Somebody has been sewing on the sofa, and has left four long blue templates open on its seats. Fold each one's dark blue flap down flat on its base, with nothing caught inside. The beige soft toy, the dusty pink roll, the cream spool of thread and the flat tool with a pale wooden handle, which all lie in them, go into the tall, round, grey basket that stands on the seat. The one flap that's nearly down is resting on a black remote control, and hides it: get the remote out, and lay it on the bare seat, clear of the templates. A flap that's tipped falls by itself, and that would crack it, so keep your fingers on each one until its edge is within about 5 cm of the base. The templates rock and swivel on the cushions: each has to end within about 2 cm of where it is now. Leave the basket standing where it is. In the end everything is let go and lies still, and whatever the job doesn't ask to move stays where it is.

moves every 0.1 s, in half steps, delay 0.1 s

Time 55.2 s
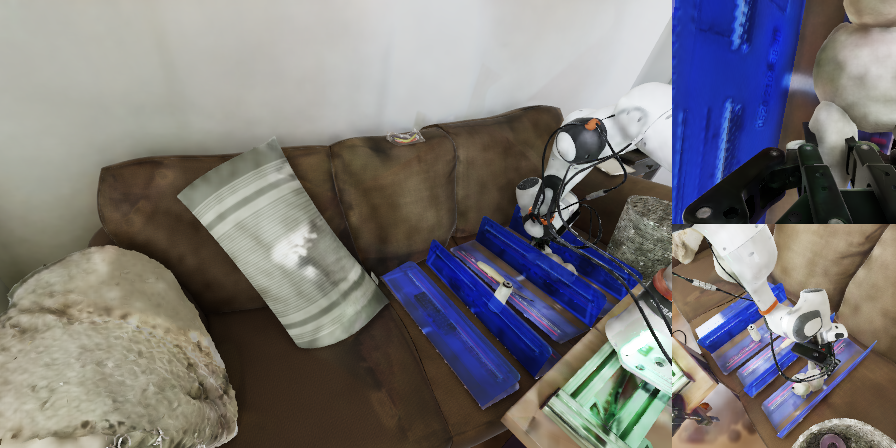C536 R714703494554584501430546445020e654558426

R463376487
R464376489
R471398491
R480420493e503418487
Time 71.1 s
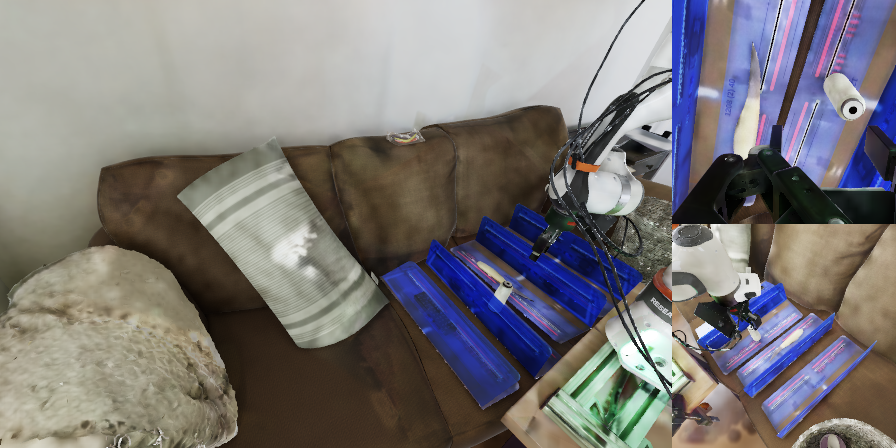C536 R657661435494600501424496435064e665495400

R450548499
R461546500
R467540501498502501500
R469538500
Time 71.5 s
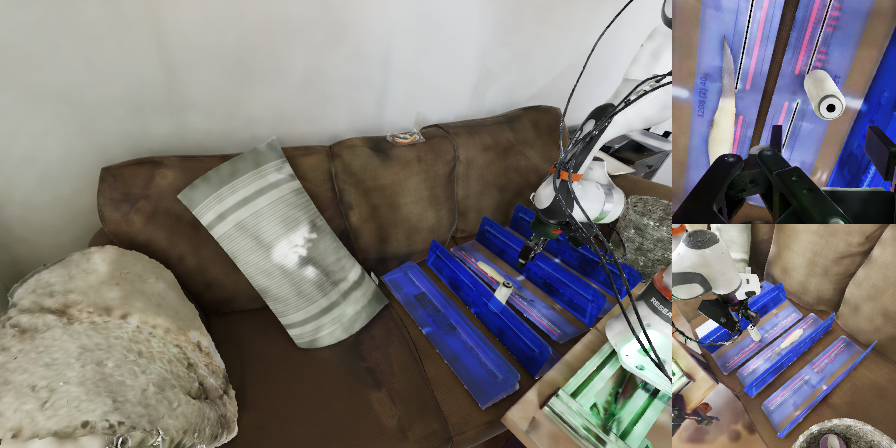C536 R650668433494600498424494435064e661500406

R471534500
R476528502
R480524501
R482522501
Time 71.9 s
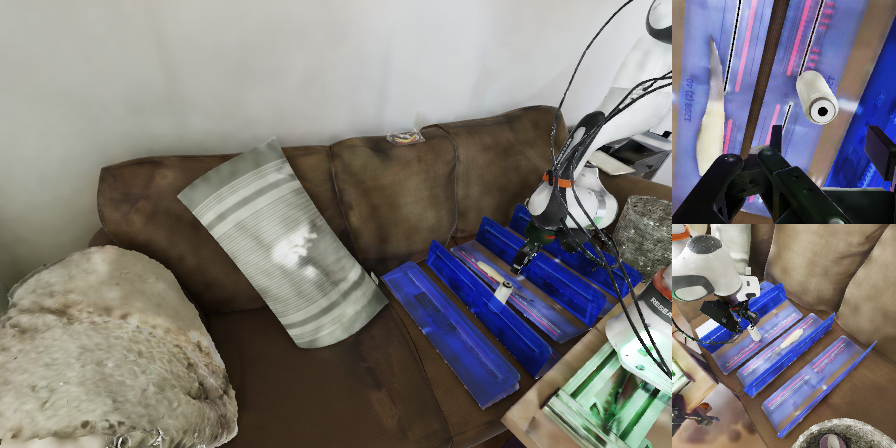C536 R647672431494600497424494435064e659504409

R484522500
R483522498
R483520498
R486516502
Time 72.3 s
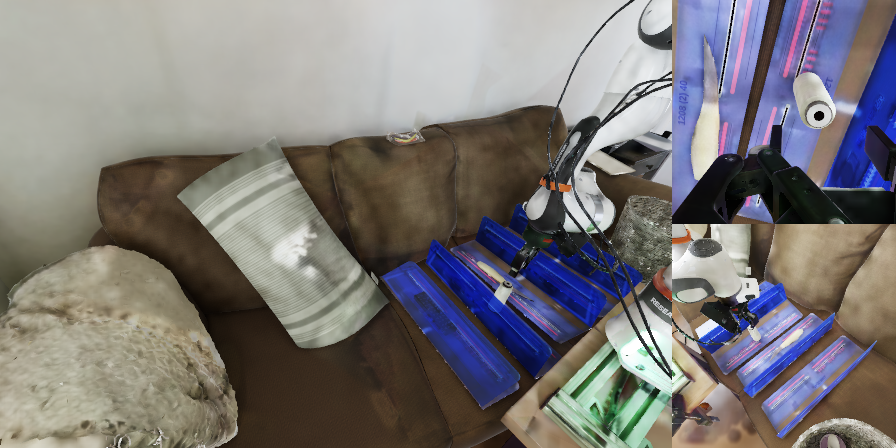C536 R646674430494600497424494435064e658506411

R486510504
R489508507
R489504507
R489504507
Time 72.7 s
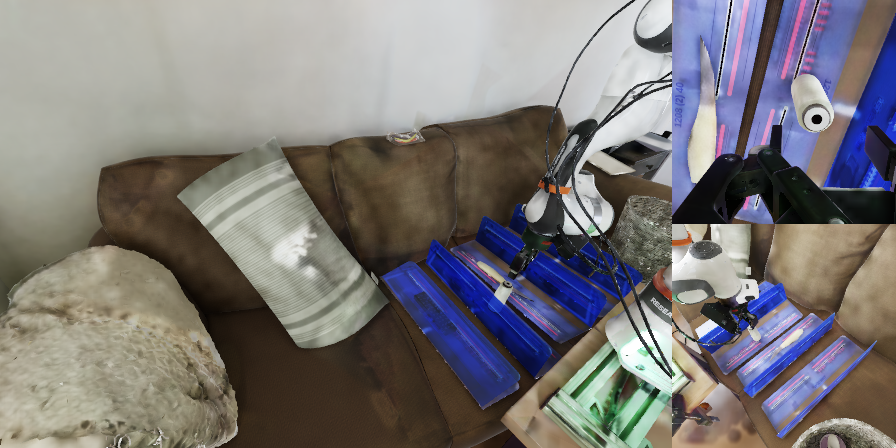C536 R646675430494600497424494435064e658507412

R489504507
R489504505
R492504502
R496502501
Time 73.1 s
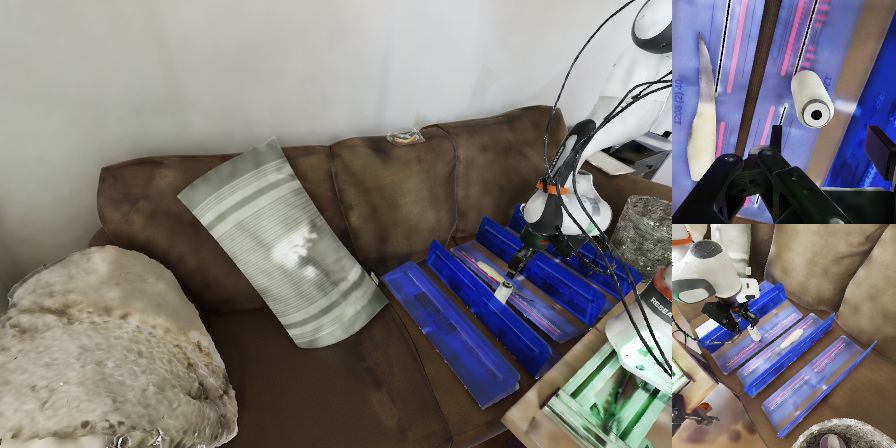C536 R645676431494600498424494436064e657508412

hold
hold
hold
hold
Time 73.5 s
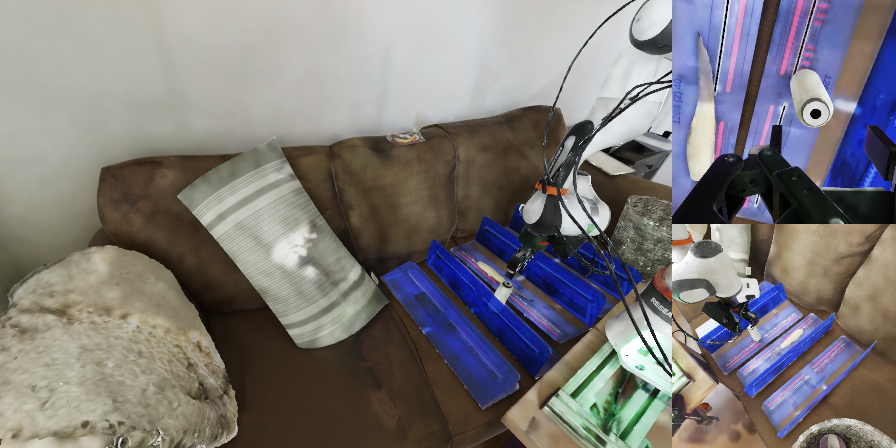C536 R644676431494600498423494436064e656508412

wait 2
R499520502
R495540505
R493562506498498499500
R493578506
R493580504
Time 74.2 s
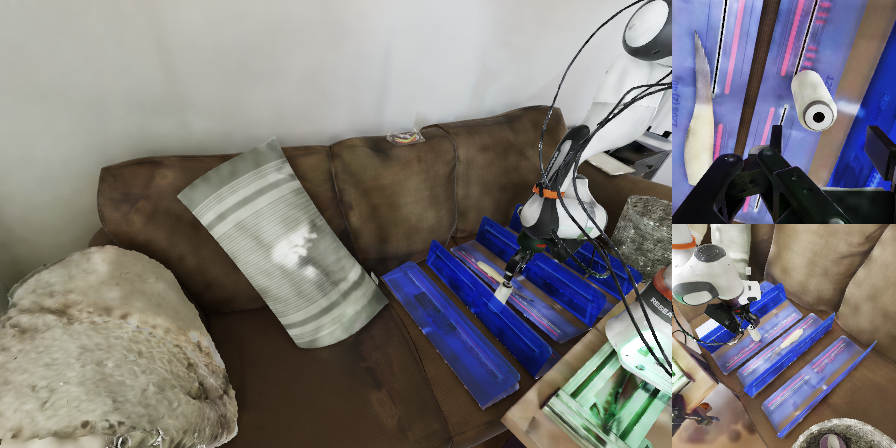C536 R644680431494600498423494436064e656512414

R492578502
R494568502
R496560501
R496550501
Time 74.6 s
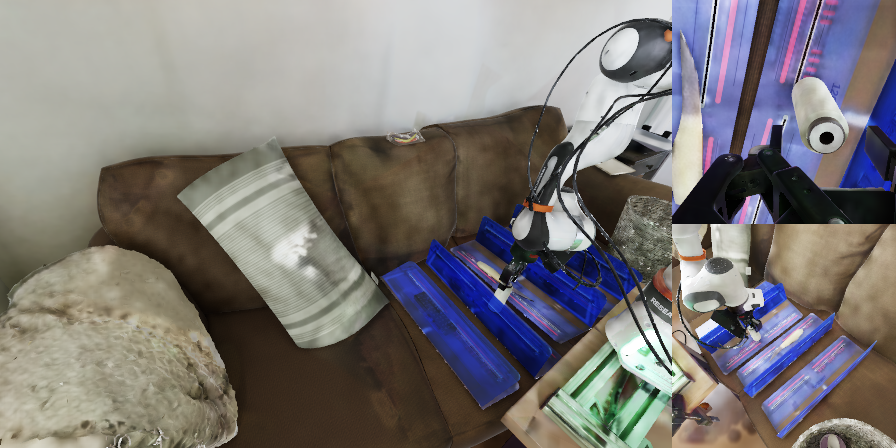C536 R643690431495600497424494435064e654522419

R498546499
R498530499
R497516497
R498506499502500499460
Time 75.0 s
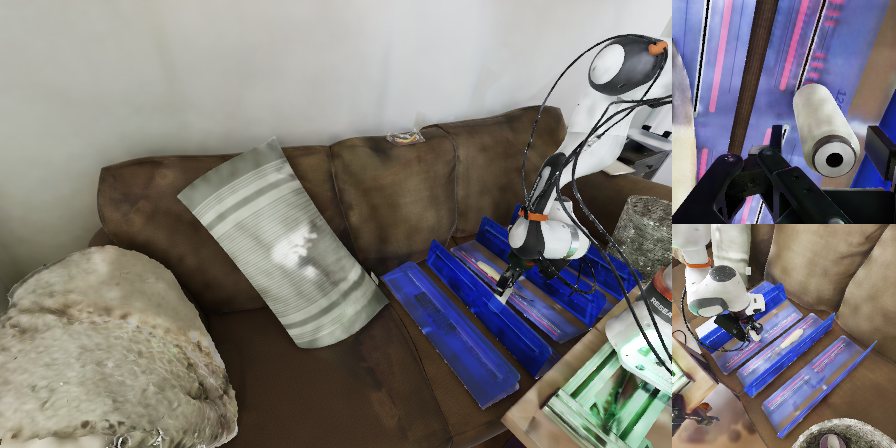C536 R643696430495600497424494436064e654528422

R498500499502500499460
R498496499500500500460
R499496496500500500460
R498496494500500500460
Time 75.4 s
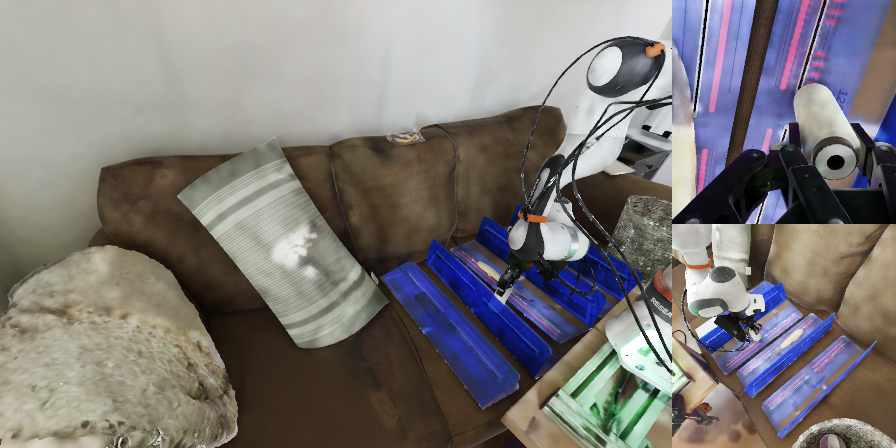C536 R643696431495600498424494436039e654529422

R500494492500500500463
R501474487500500500463
R502454485500498500463
R502414485
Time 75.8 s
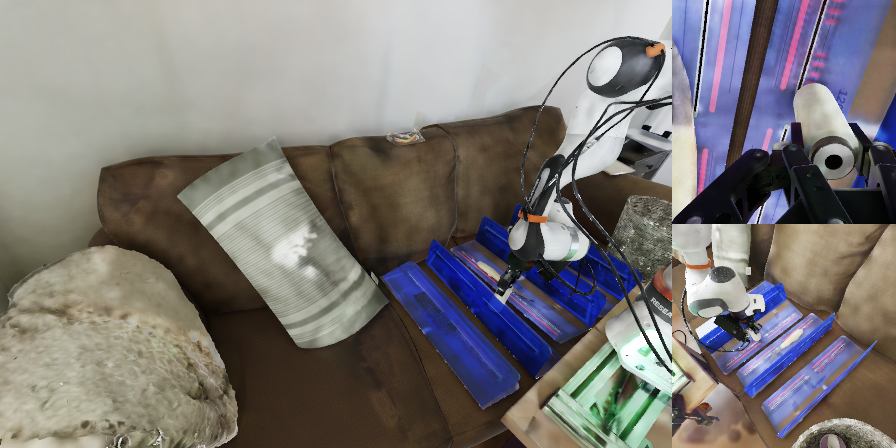C536 R643696430495600498423495436037e654528422

R503378487
R504362491
R504360491
R503380489
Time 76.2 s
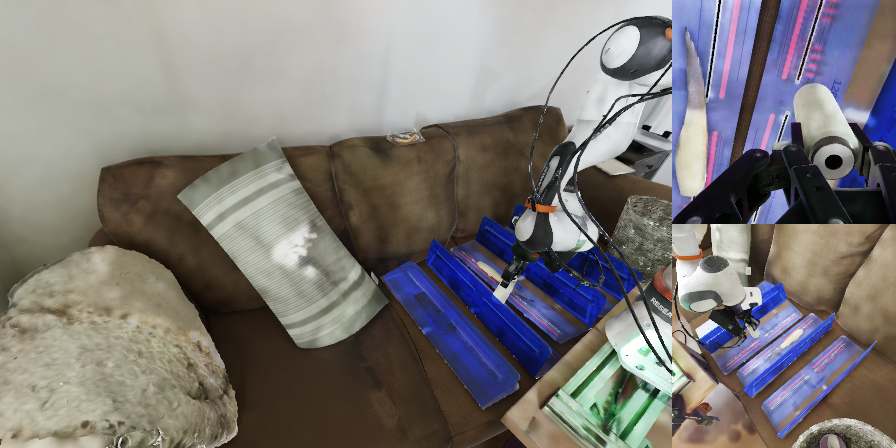C536 R644685431495600500424496435037e654518418

R502402491
R501432487
R500456484
R499472482
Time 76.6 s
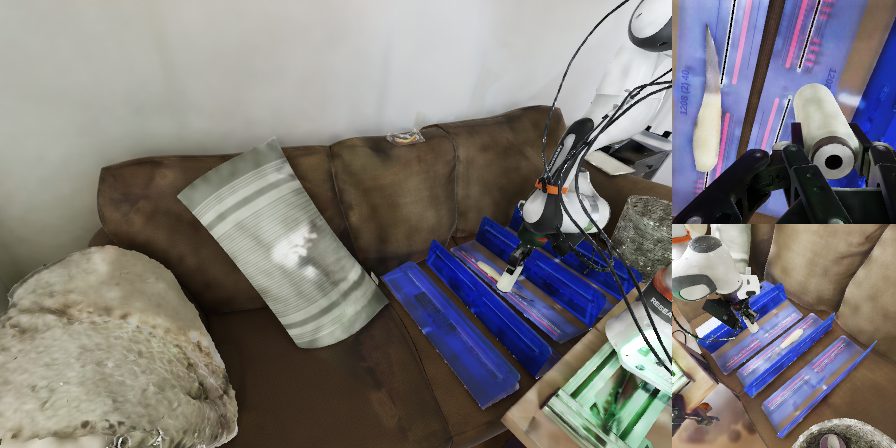C536 R644674433495600500424496435037e654506411

R499480482495500503490
R498484484
R498482486
R499484490
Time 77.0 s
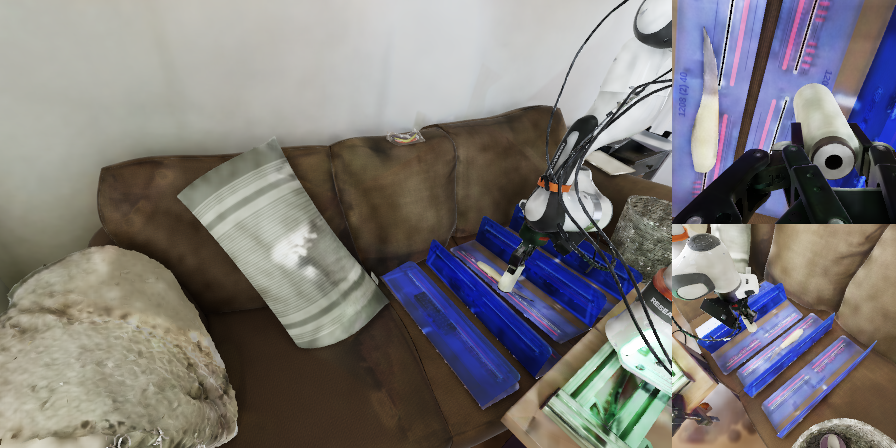C536 R644673431495600499424495435037e655505410

R498486494
R497490497
R498496499
hold
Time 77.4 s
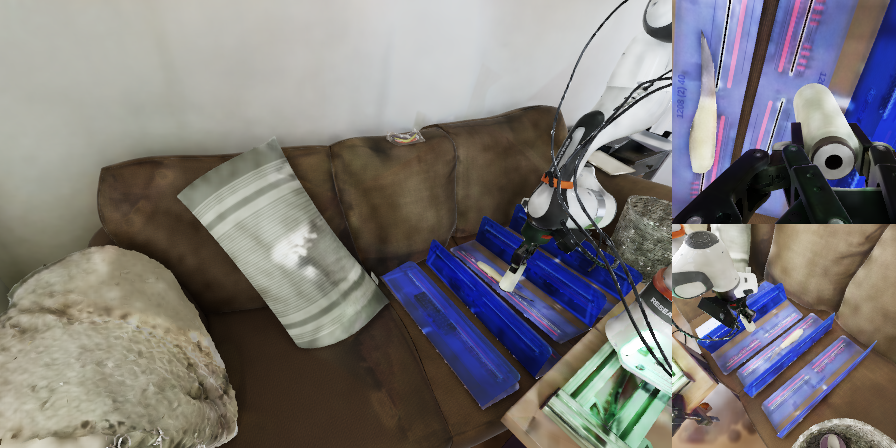C536 R644670430494600498424494435037e656503408

hold
R501504502
R501504502
R501504502
R501504502
R501504502
R501504502
R501504502
R501504502
R501504502
R501504502
R501504502
R501504502
R501504502
R501478498
R503450495499498496490
R526410505494494491490
R550372516490488486490
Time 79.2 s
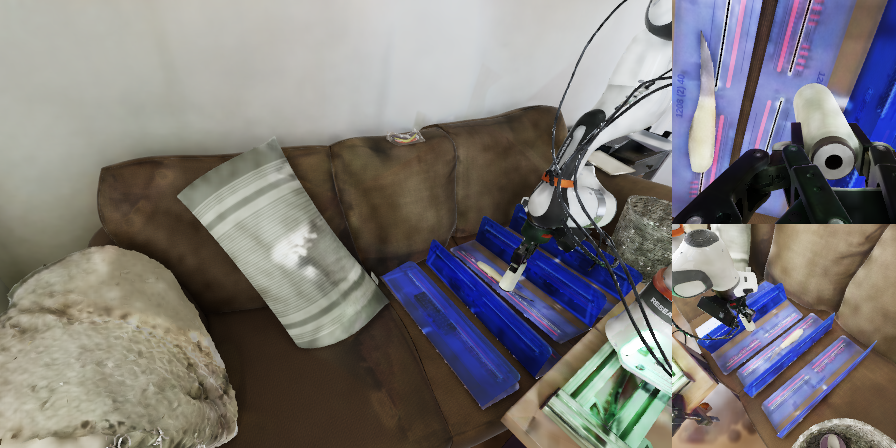C536 R644669430494600496424493435037e656500406

R576350529489482482490
R595344537488478478490
R602356539486476477490
R603374539484474477490
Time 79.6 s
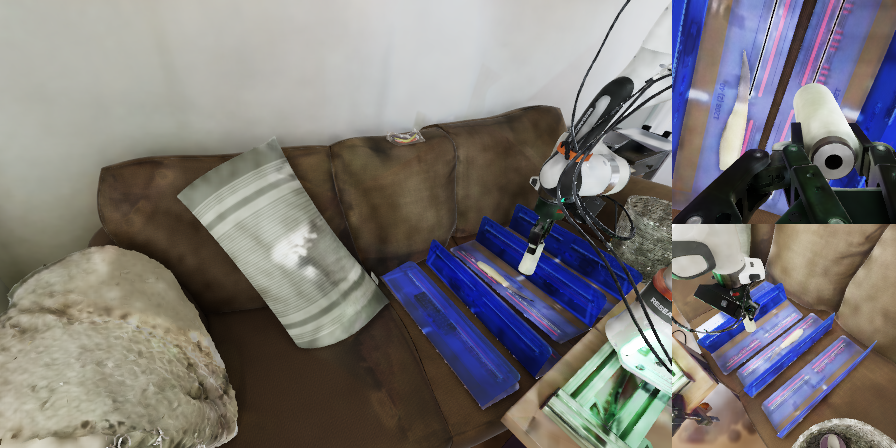C536 R656652436504599489428495430037e656488392

R592402535485476481490
R584424534485476483490
R553452521491482488490
R547458523491482490490
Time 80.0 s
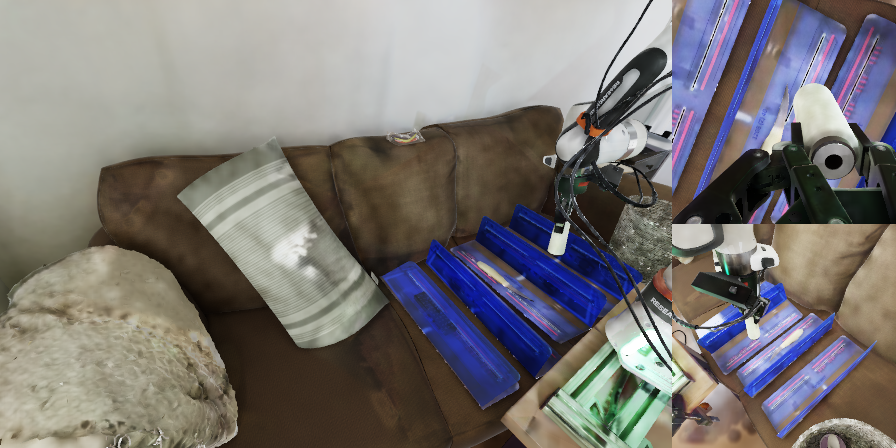C536 R671638442517597483435498424037e658482383

R549458522489482489490
R559450528486480487490
R567446534486480485490
R570446537486478485490
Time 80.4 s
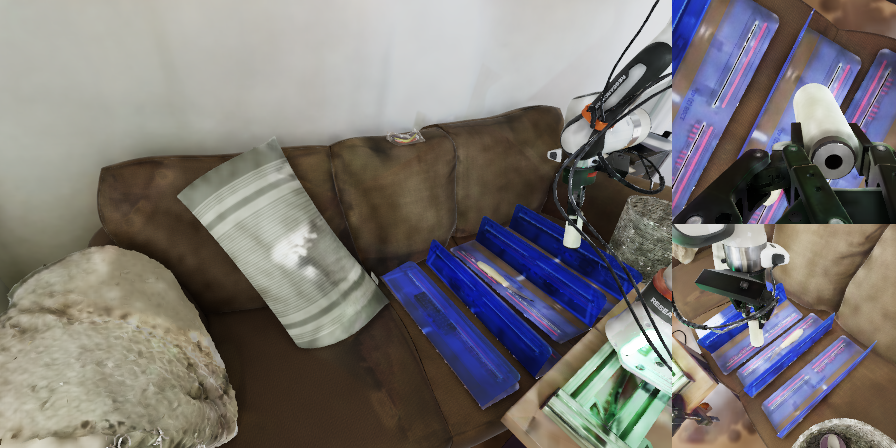C536 R681633445525594479441498420037e659481382

R570448537486478487490
R569452535486478487490
R569454535486478487490
R571460535486480487490
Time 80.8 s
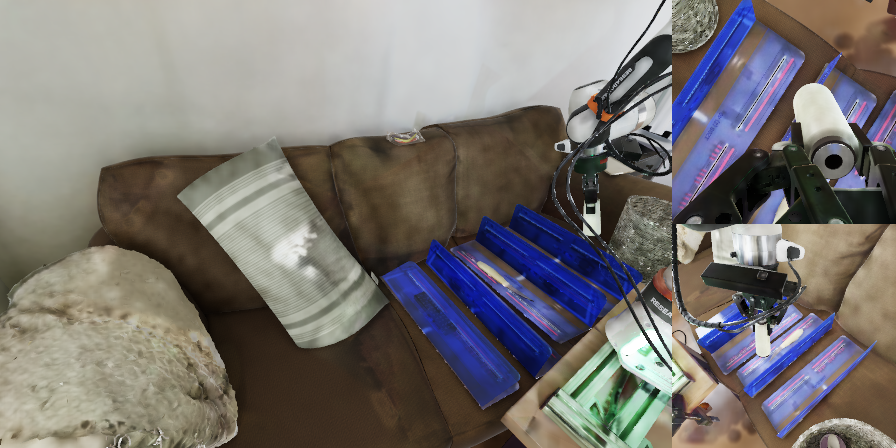C536 R693625450535590476448497415037e659481382

R571464535486480487490
R574468536486480487490
R576472536486480487490
R578476537489480489490
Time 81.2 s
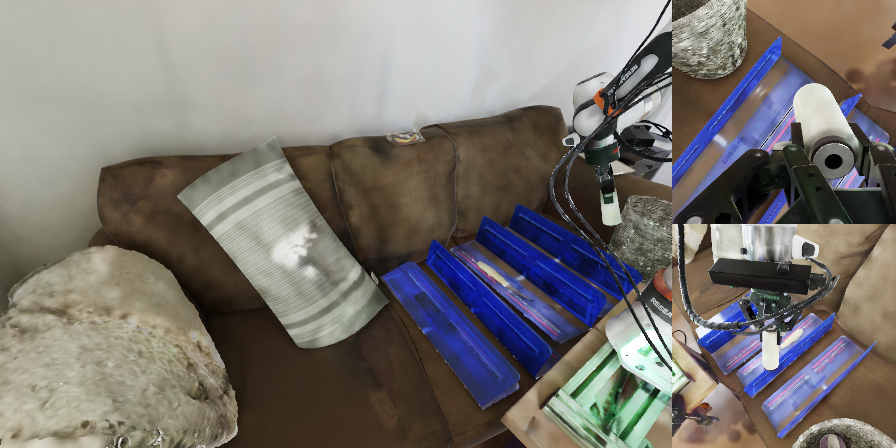C536 R705618454545586474455497411037e660482384

R578480537489480490490
R580482537490480492490
R580486535492480492490
R580490535494480491490
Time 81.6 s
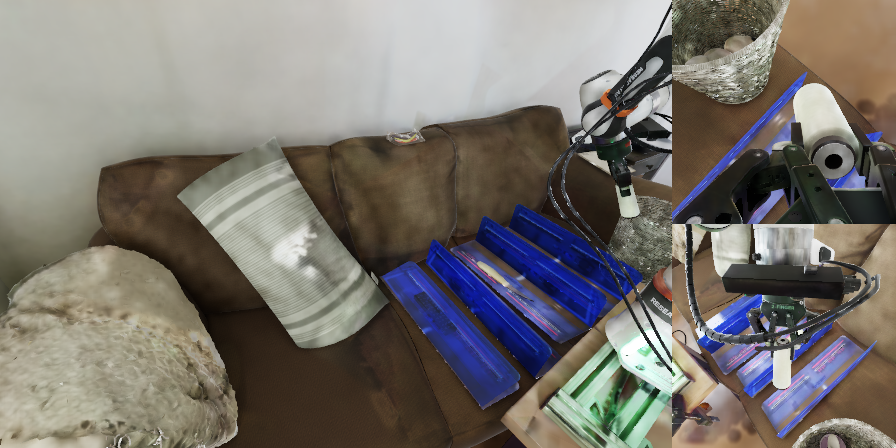C536 R718614458553581475462496408037e662484386

R580494537494480493490
R579502539497480497490
R579508541499480498490
R581516538502480499490
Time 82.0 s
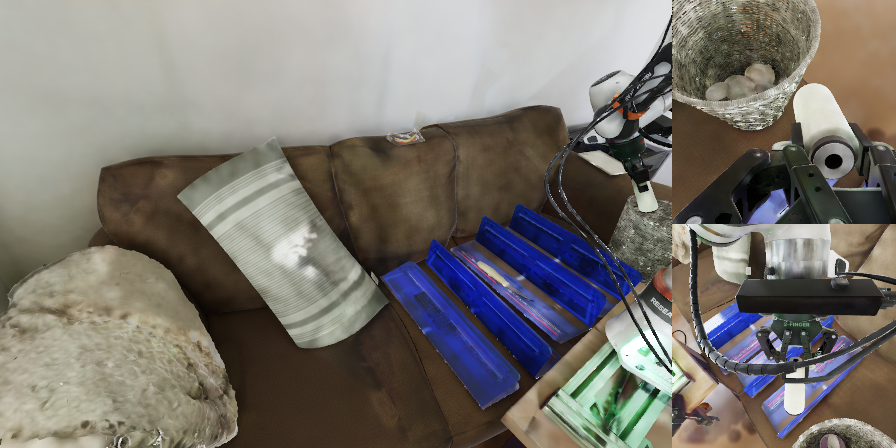C536 R732612462559578477468496405037e664486389

R581522538504482501490
R578530537507482502490
R578534537509482504490
R576540536512484505490
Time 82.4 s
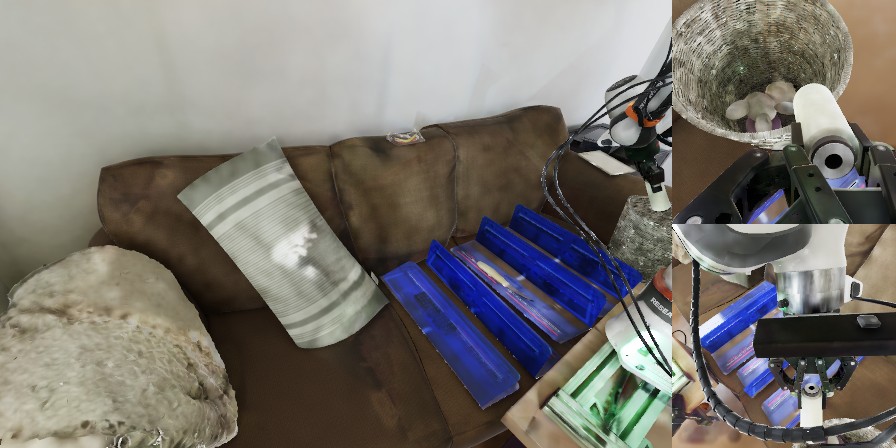C536 R745614465561577483474499403037e668489393

R576546536512484507490
R574550536513484509490
R572554537513486511490
R569560535514486513490
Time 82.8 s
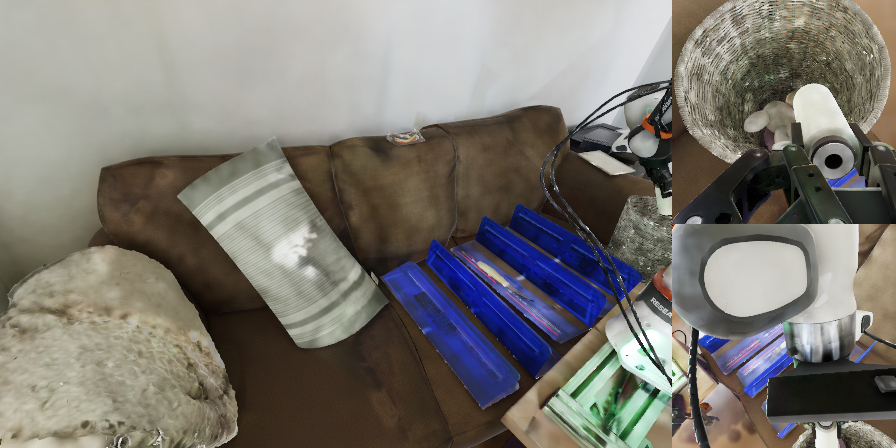C536 R758620468560579491479505402037e673493397

R568562536512488515490
R563568535511490520490
R560574538512492522490
R555580537509494527490
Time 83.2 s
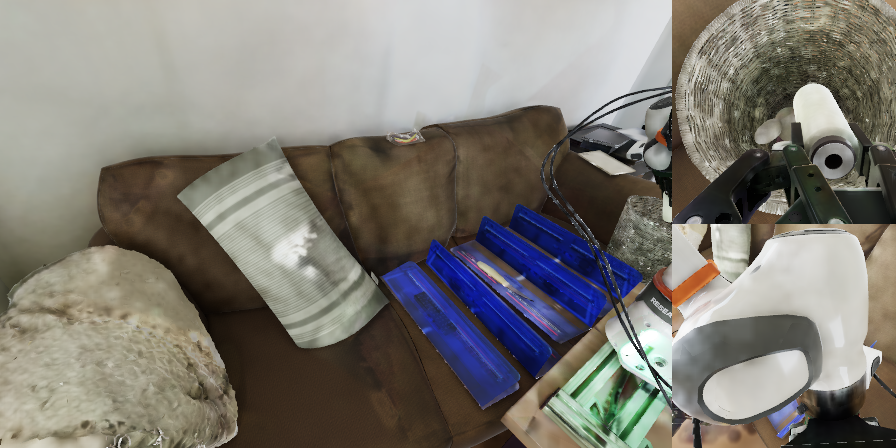C536 R769627469556583498482509402037e682499400

R553586536508496529490
R544592532507498535490
R539596529506500538490
R525600522501504541490
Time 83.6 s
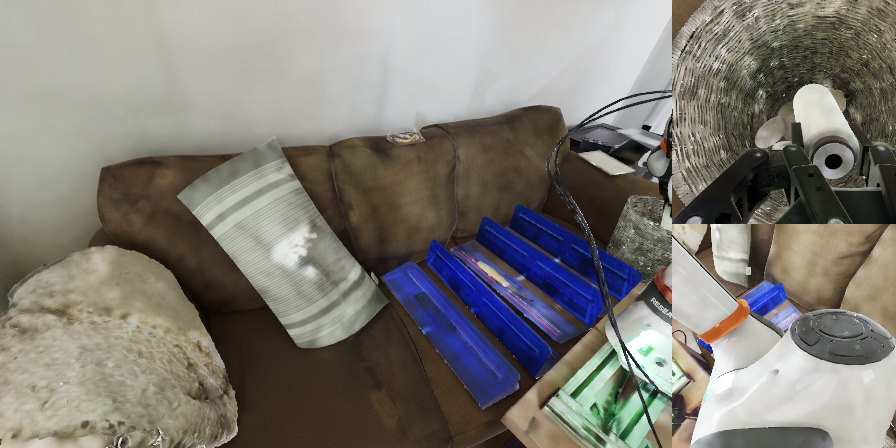C536 R778639470543590499480509402037e695508401

R515604519495508545490
R501604518492508548490
R491606519493510550490
R484608519493510550490
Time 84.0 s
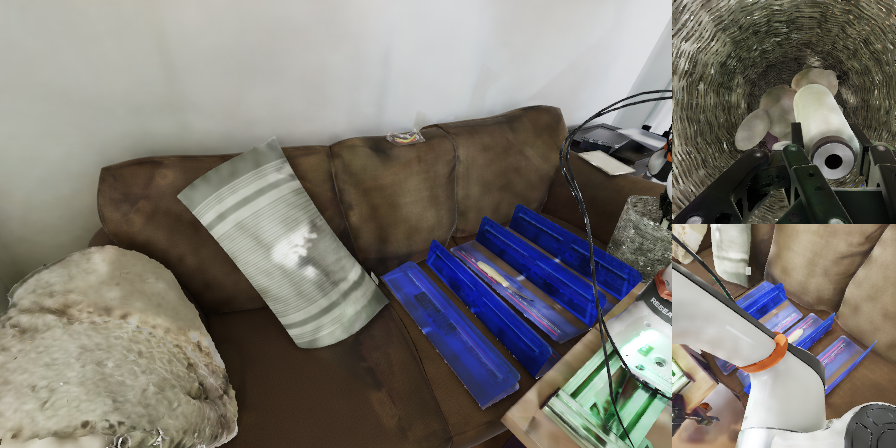C536 R781653468524597493473499404037e708519399

R484608517495510549490
R482610517494510547490
R480606518497508544490
R483580523501506533490
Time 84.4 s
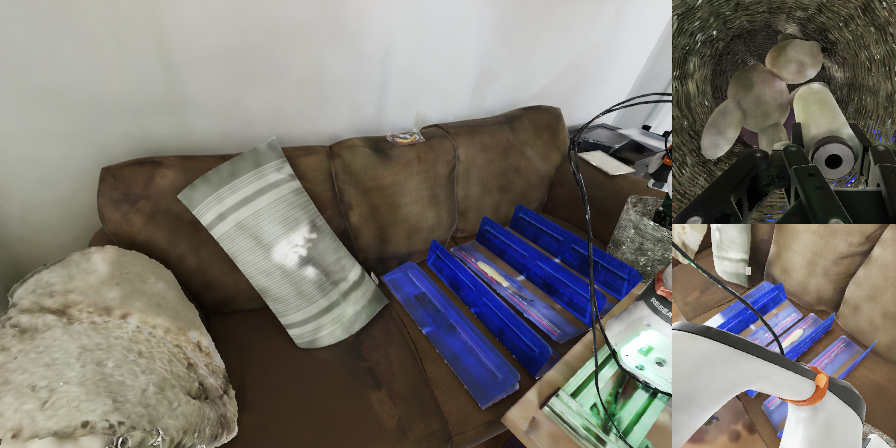C536 R779667465501599484468485406037e716534399

R484570525503504526490
R481560524505502519490
R481560522507500517490
R480560518508500514490
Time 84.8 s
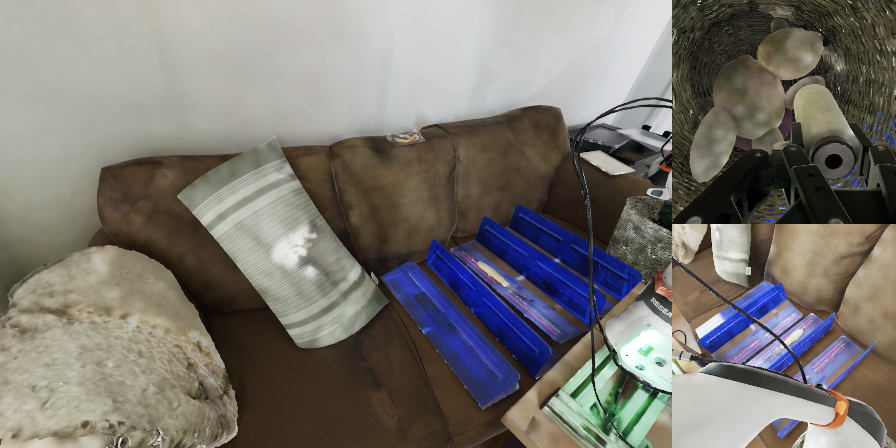C536 R779675464491598481467479408037e718547400

R477564516507500512490
R475566513509498512490
R474566511509498510490
R472568510511498510490
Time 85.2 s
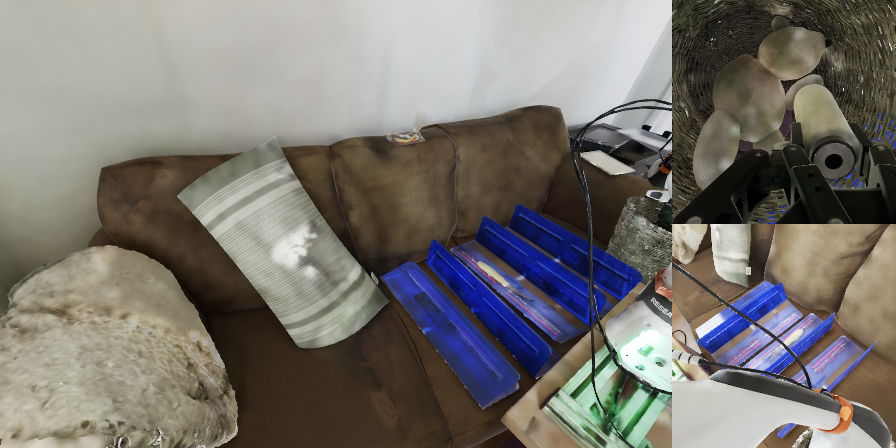C536 R779677464489597480467477409037e719551400

R470566510511498510490
R467566507511498510490
R461564502510498508490
R458564499510498508490
R458564499510498508517
R461562500510498508517
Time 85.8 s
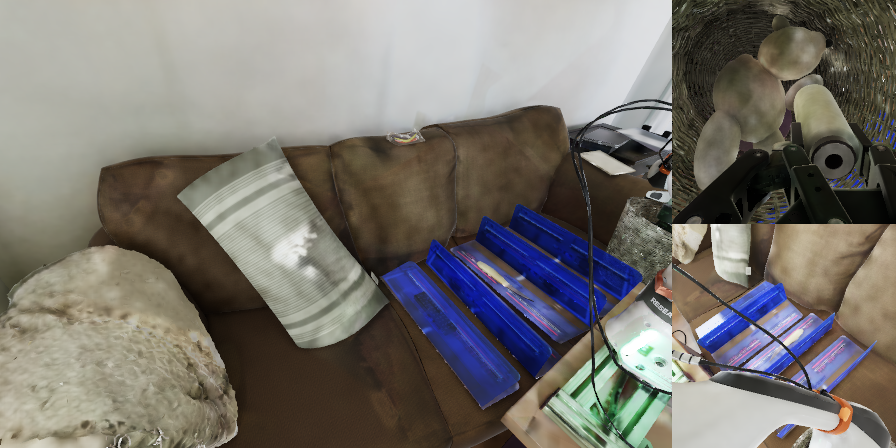C536 R779677464488597480467477409037e719551400

R461562500510498508517
R463556502508498508511
R473530509508498508500
R480512511508498506500
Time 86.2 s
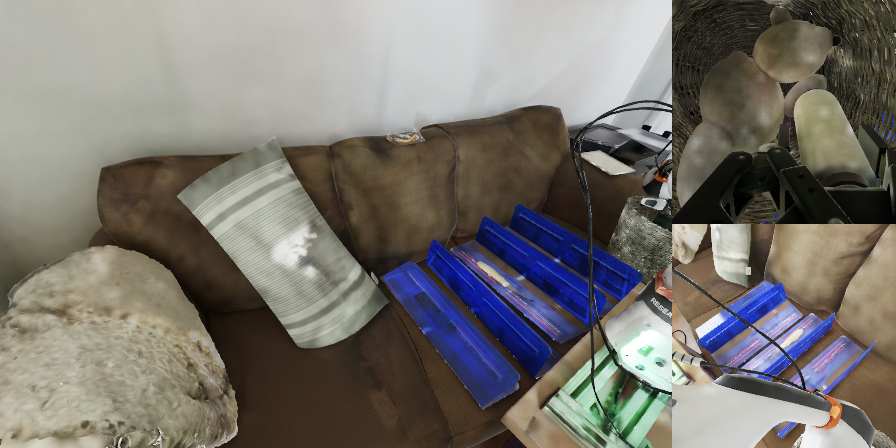C536 R776683463488597481467478408054e719553399

R480512510508498506500
R480512510506498507500
R480512510506498507500
R479512508506498507500
R479512508506500507500
R479512508506500507500
R479512508506500507500
R479512508506498507500
R479512508506498507500
R481512507506498507500
R481512507506498507500
R481512507506498507500
R481512507505498505500
R481512507505498505500
R481498507505498505500
R479482508505498505500
R481464507505498505500
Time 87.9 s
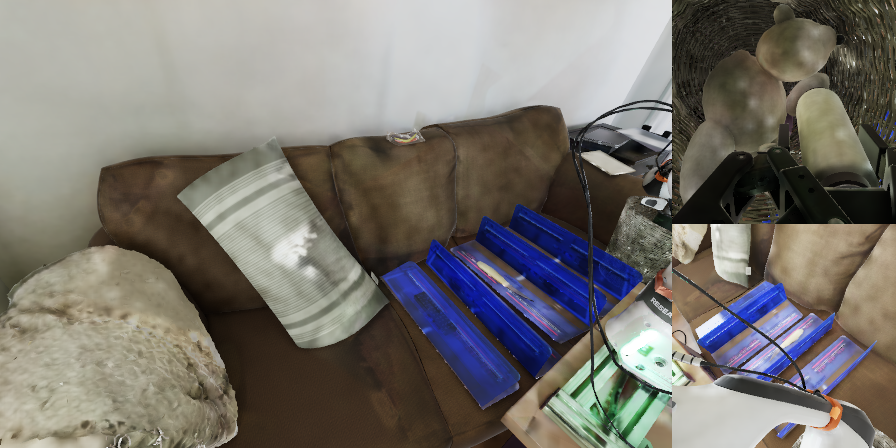C536 R776683463487598482467479408054e719553399

R481448507506500507500
R486418510504500507500
R489392511503500505500
R485390506511496501500
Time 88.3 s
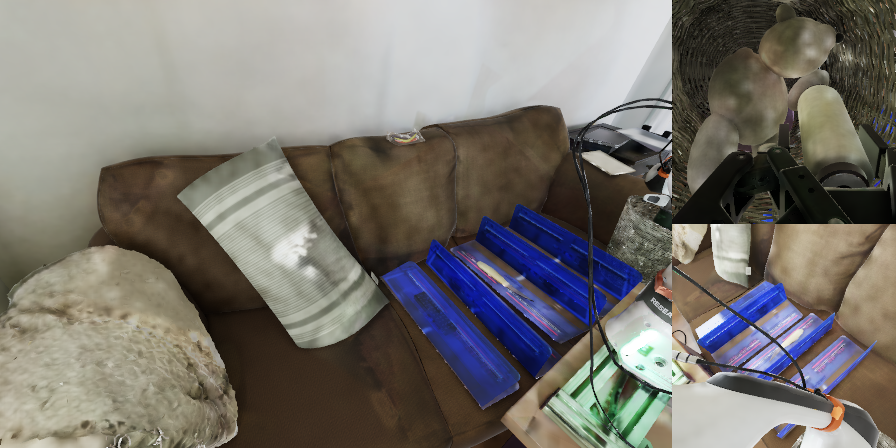C536 R777679464487598483467480408054e719549399

R477400500516494498500
R473426493525492493500
R469448485530490490500
R465458485531490485500
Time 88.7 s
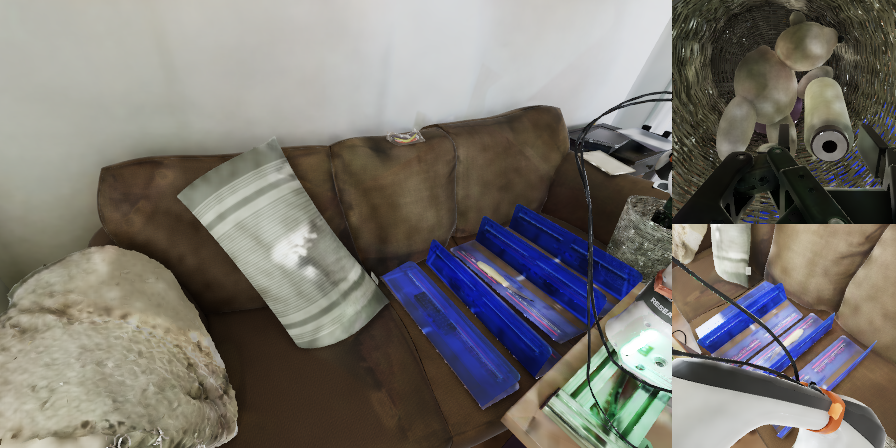C536 R778668467492599491468489406054e719537396

R463456487530490482500
R458430499524492475500
R457404509516494469500
R456376522505500464500
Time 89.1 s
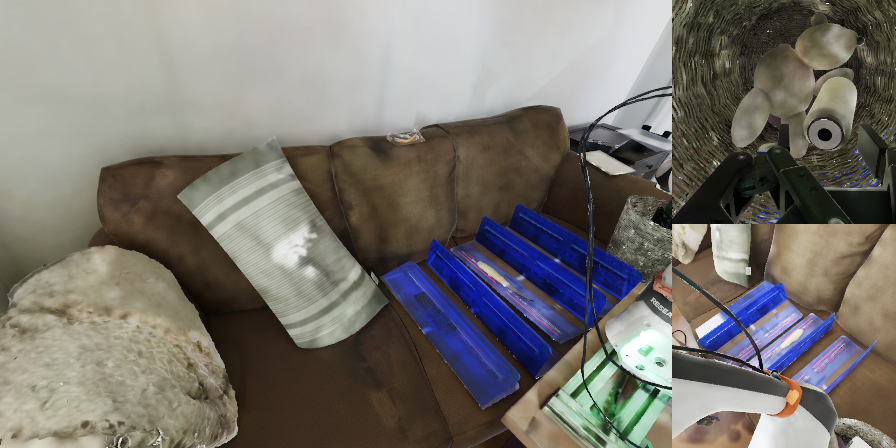C536 R777665468503600507471508405054e718526393

R458358528494506460500
R456350537488510462500
R458348542486512462500
R450366536483516467500
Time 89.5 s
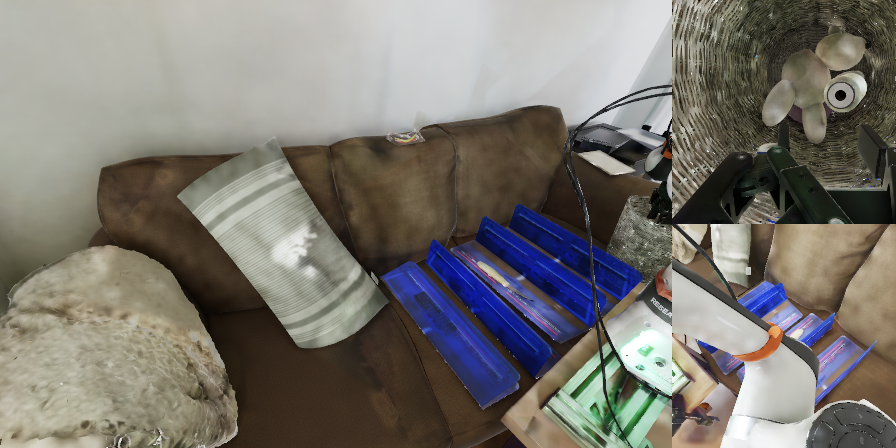C536 R773649474522597505471512405054e705514398

R443386528482520472500
R431418521485522475500
R422440517489522480500
R412464511490520484500
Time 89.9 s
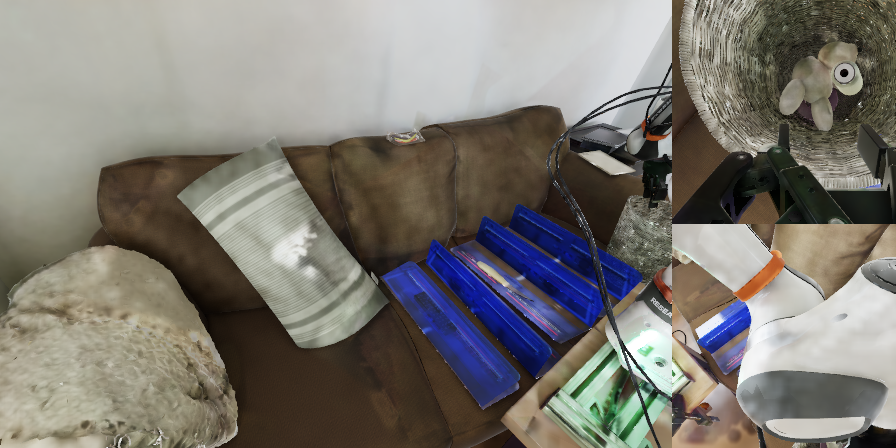C536 R764634481536593496465509407054e690506403

R407478508491520488500
R406488506493520489500
R406492504495518491500
R408498504496518493500
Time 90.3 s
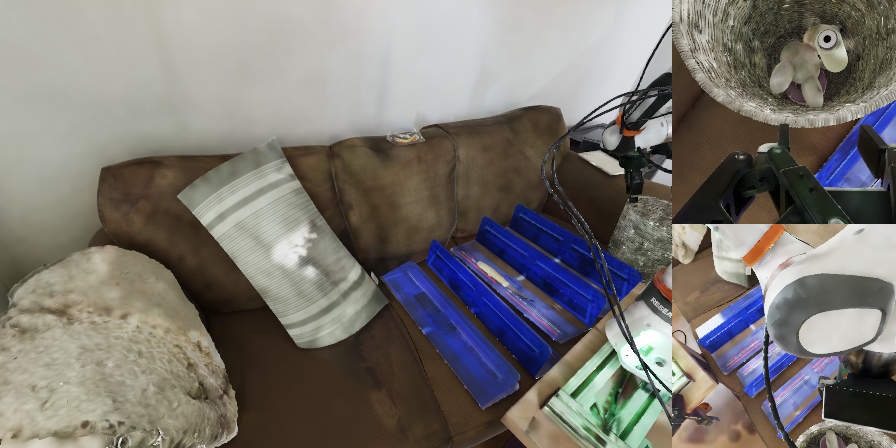C536 R751634484540591488457507410054e681506406

R407502502496518493500
R409508501497518495500
R410514503498516494500
R410520503499516496500
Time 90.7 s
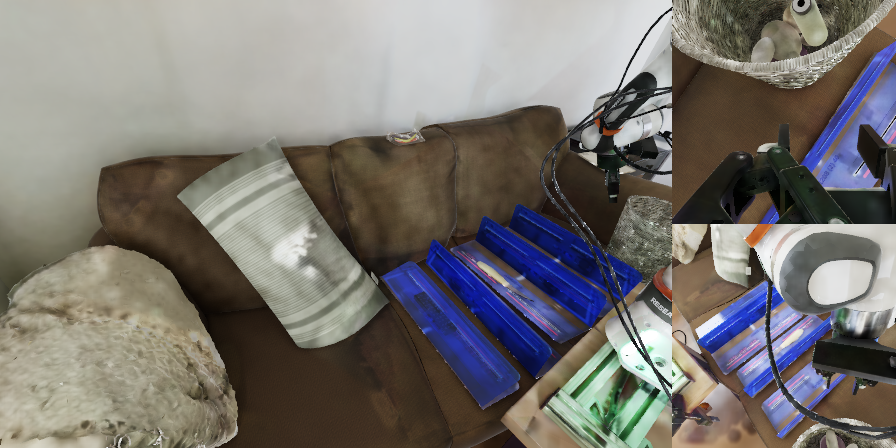C536 R737636485541590483450507414054e675506408

R410524503499516496500
R408528504499516498500
R406530504500516500500
R404532505500518500500
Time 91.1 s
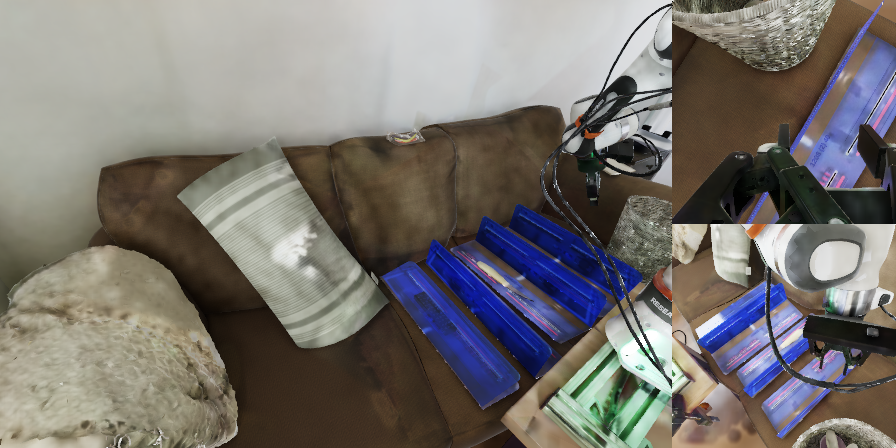C536 R724641486542589481444508417054e669507411

R404534505501518502500
R405534507501518502500
R405536509501516502500
R406536511501516502500
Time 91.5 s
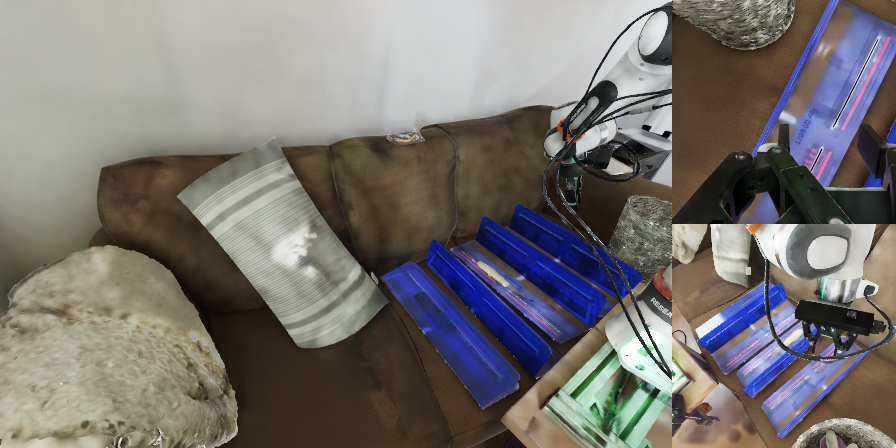C536 R710647486540589478439508422054e665510413

R406536511501516502500
R406538513501518502500
R406540513501518502500
R408540512501516502500
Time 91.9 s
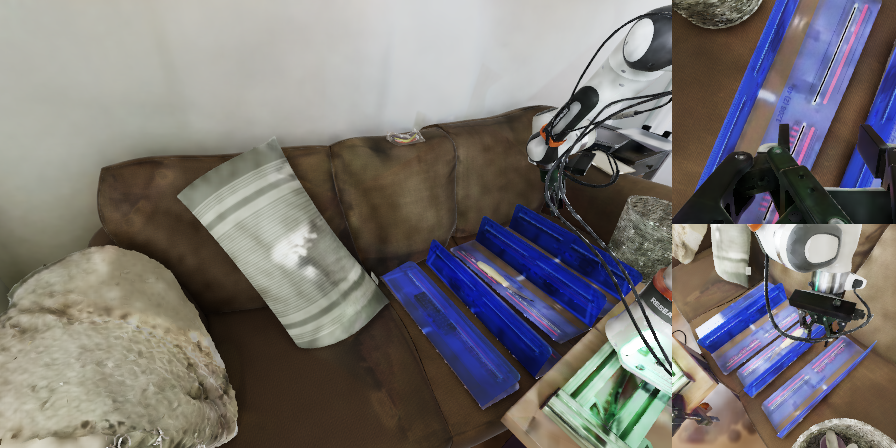C536 R697653486538589476433508426054e660513415

R408542512501516502500
R409544510499516502500
R409544510498516501500
R409546510500516500500
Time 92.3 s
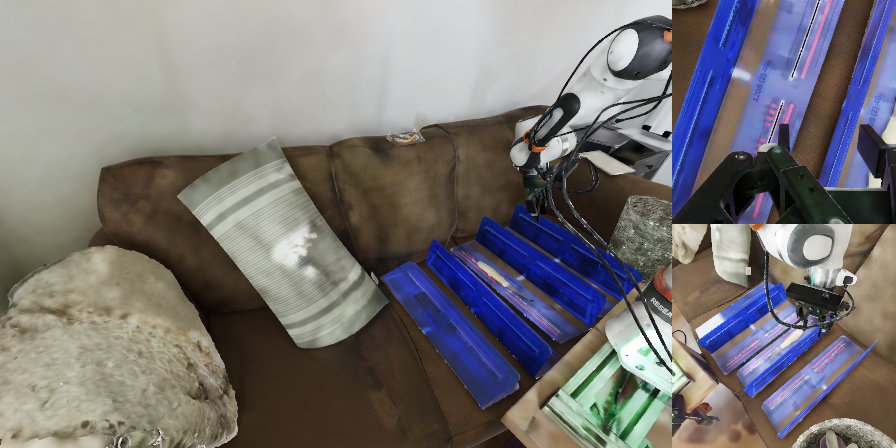C536 R685660486535590474428508431054e656518418

R409548510500516500500
R409552510501516502500
R411552507501516502500
R415556506501516502500
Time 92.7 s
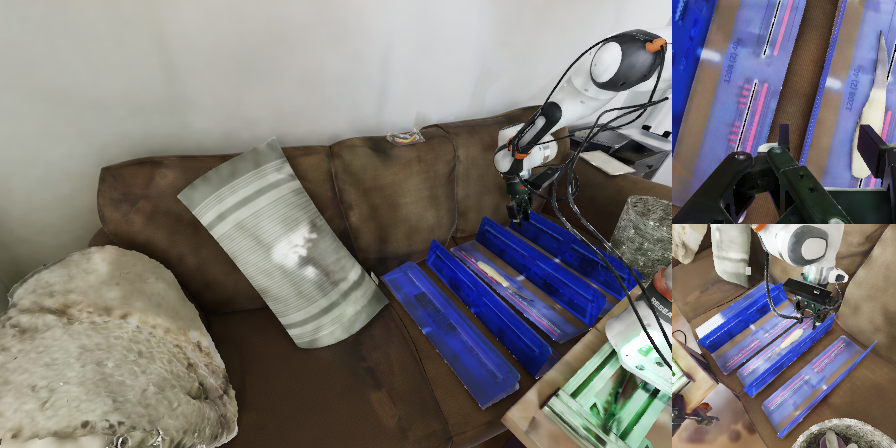C536 R672668486533590473424508435054e652524420

R417556506499516502500
R419560505499516502500
R421564505498516501500
R428570501500514500500
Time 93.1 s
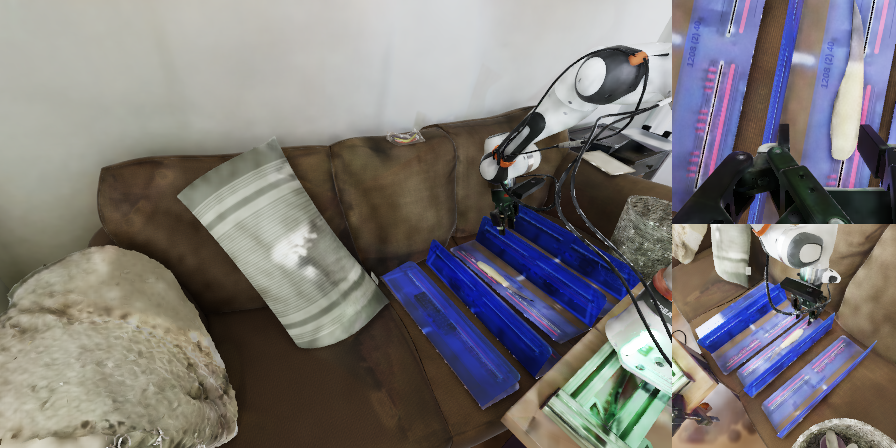C536 R662677485530591471420508441054e648531422

R435570499500512500500
R451554501500510500500
R463548500501508502500
R471540500501508502500
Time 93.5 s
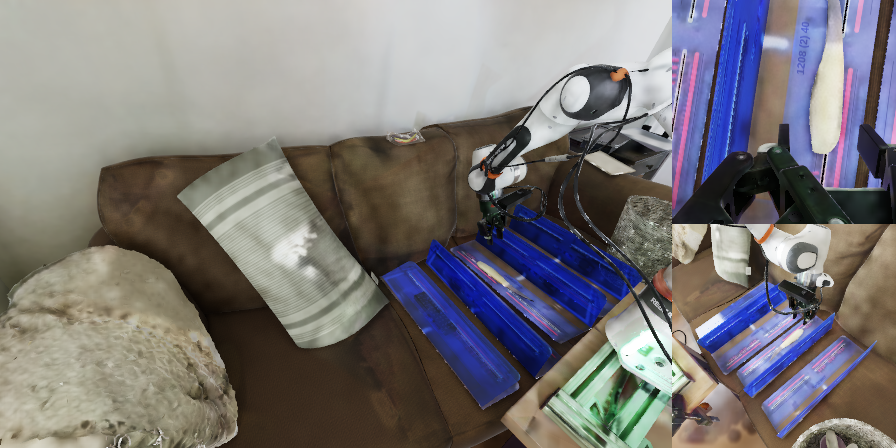C536 R654687483530590469417508444054e645539424

R475536498501506504500
R477534498503506503500
R476526502503504503500
R480520501
